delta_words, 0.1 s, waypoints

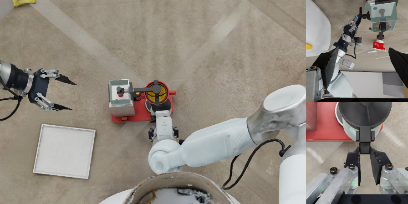R 31 1353 280, -2 87 50, 100 -1 6, 14. L -226 1111 306, 76 64 -10, 14 0 99, 69. Camera 1435, 0 97 25, 100 0 0

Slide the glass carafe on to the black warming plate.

R left 6 away 10 tipaway 0 close 14 L right 0 tipaway 0 open 1
